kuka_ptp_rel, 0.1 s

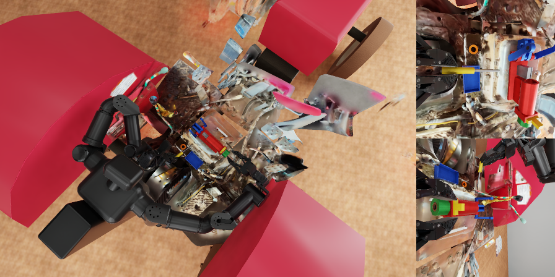R joints -67 -61 73 -52 -59 -18 92, 493 -326 258, 3 90 -43, 100 -3 0, 37. L joints 79 163 59 -150 141 -47 72, 258 -70 189, 38 -29 -88, -14 -96 25, 16. Camera 324 -289 1586, 12 10 -99, 66 -76 0

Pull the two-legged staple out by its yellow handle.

R: PTP_REL {A1 1.28, A2 -0.04, A3 -0.42, A4 0.35, A5 -1.58, A6 -0.89, A7 0.16}
R: GRIP(37.9)
L: GRIP(0.0)
